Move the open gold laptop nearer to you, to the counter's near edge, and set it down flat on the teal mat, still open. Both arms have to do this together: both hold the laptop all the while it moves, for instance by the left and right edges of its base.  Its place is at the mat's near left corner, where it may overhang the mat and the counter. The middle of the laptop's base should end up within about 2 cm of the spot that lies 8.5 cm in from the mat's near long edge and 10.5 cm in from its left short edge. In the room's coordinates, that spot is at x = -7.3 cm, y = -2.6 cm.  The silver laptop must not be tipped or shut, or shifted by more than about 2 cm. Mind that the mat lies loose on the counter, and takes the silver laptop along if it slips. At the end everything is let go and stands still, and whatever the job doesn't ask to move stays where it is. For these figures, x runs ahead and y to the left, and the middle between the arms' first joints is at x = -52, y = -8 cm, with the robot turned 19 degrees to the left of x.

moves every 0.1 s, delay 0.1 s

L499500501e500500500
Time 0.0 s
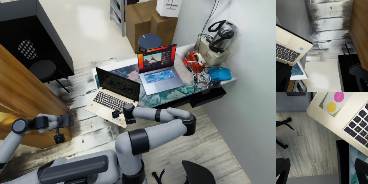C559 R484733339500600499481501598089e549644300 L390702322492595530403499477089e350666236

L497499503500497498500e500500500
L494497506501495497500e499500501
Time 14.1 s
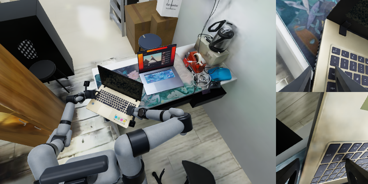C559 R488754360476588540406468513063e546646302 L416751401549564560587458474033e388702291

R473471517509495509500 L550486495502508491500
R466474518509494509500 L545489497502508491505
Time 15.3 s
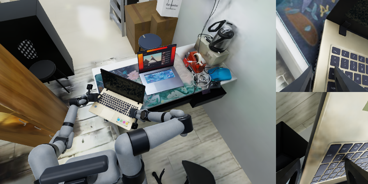C559 R491759357476589539406469513061e546648301 L419758398548566558587457476031e390704289

R463475519507495509500 L539491496500508492500
R464474519508495509500 L539491495500508492500
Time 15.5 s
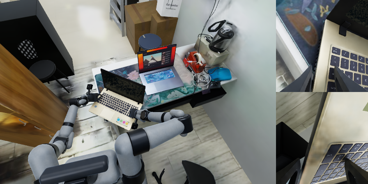C559 R491759357476589538406469513061e546648301 L419758398548566558587457476031e390704289

R464474519508495509500 L539491495500508492500
R464474519508495509500 L539491495500507492500
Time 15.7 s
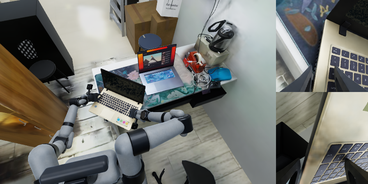C559 R491759357476589538406469513061e546648301 L419758398548566558587457476031e390704290

R463474519508495509500 L539491495500507492500
R463474519507495509500 L539491495500507492500
R463474519507495509500 L539491495500507492500
R464474519507495509500 L539491495500508492500
R464474519508495509500 L539491495500507492500
R464474519508495509500 L539491495500507492500
R475482513505497506514 L526495497500505494514
R486490506503498504500 L514497499501503497500
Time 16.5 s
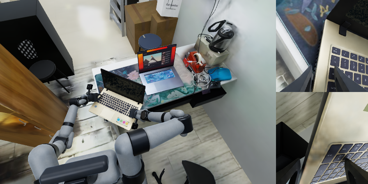C559 R491759357475589538406469513063e546648301 L419758398549566558587457476033e390704290

R488491506503498503496 L512498499501503498496
R498494503501500500500 L502495501501501500500
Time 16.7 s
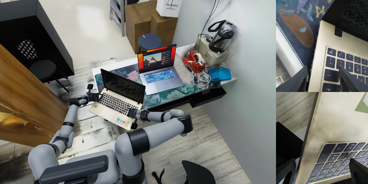C559 R490759357474589539406468512072e546648301 L420757398550565557586456475042e390704290

R504495499500501499504 L496490504502499502504
R502486497500501499520 L496481504502500501520
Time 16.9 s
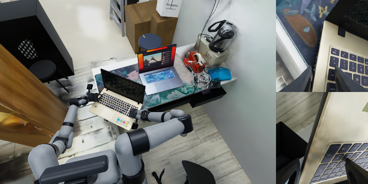C559 R491759357475589539406468512065e546648301 L419757399549565558587457475034e390704290

R504480496500501500516 L493479502501500501516
R508473491500501499514 L486476496500500501518
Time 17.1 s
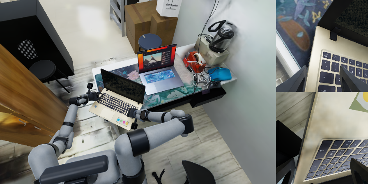C559 R490757356474588539406468511076e547647301 L421754399550564558586456474046e390704289

R508467486500501499510 L480469493500499502513
R504466482500501499506 L479468489501499502520
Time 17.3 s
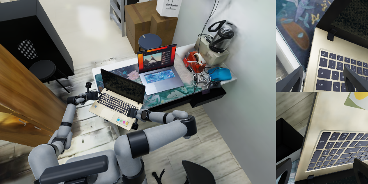C559 R491751353474589539406468511087e548642296 L418748398551564558586456474059e387704288

R503468482 L481474485500500502514
R501477484 L485484485499500501514
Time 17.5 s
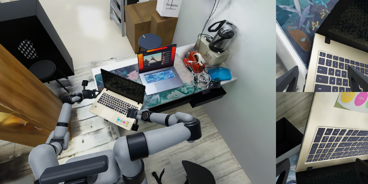C559 R491744350474589539406468511089e550637292 L415740396550563559586457473072e385703286

R501483489 L489492488499500501507
R502490497 L494498493
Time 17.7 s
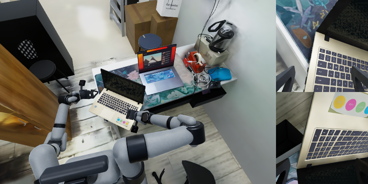C559 R491741346474589538406468511089e551634288 L413737394550563559586457473080e383704285

R502495499 L496500497
R502498500 L497502499
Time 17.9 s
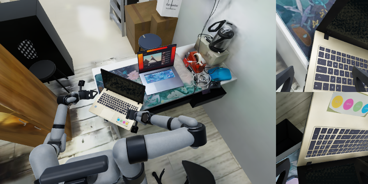C559 R491739346474589539406468511089e551633287 L412736393551563559586457473081e382704284

R502498500 L497501499
R501498500 L498501499
R501498501 L498501499
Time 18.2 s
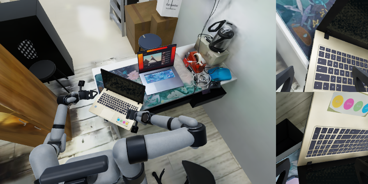C559 R491739346474589539406468511089e551633287 L412736393551563559586457473081e382704284

L498501499
L498501499
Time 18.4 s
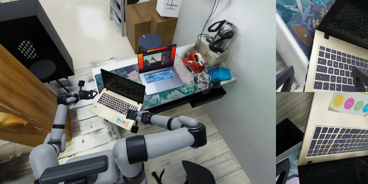C559 R491739346475589539406468512089e551633286 L412736393551563559586457473081e382704284

L498500499
L498500499
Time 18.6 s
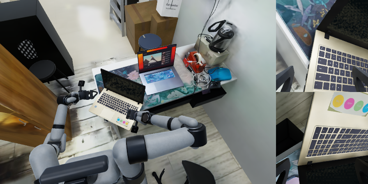C559 R491739346475589539406468512089e551633286 L412736393550563559586457473081e382704284

hold
hold
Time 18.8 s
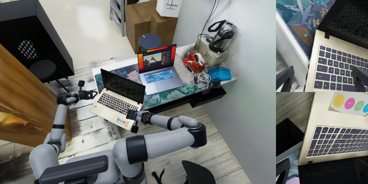C559 R491739346475589539406469512089e551633286 L412736393550564559586457473081e382704284

hold
hold
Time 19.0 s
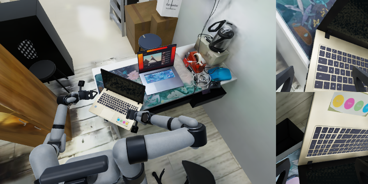C559 R491739346475589539406469512089e551633286 L412736393550564559586457473081e382704284

hold
hold
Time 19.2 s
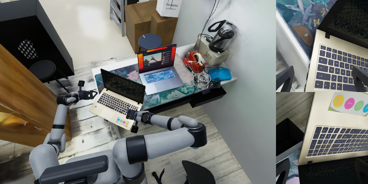C559 R491739346475589539406469512089e551633286 L411736392550564559586457473081e382704283

hold
hold
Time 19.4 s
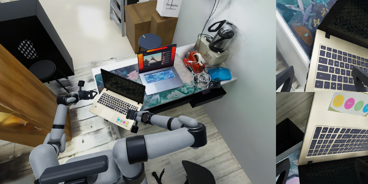C559 R491739346475589539406469512089e551633286 L411736392550564559586457473081e382704283

hold
hold
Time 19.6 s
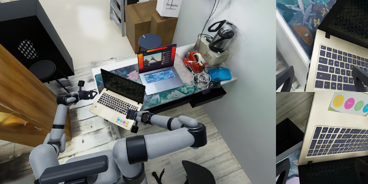C559 R491739346475589539406469512089e551633286 L411736392550564559586457473081e382704283

hold
hold
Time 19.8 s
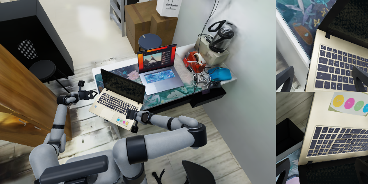C559 R491739346475589539406469512089e551633286 L411736392550564559586457473081e382704283

done
